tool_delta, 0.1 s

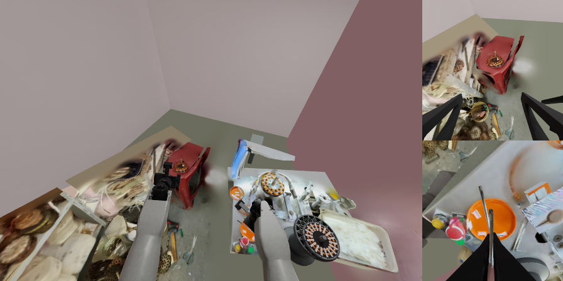R 207 801 221, 0 100 0, 70 0 71, 5. L -237 723 451, -9 60 79, 99 16 0, 89. Base. Camera 868, 0 70 72, 100 0 0

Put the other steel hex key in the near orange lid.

R498504508499499500495 B500500500
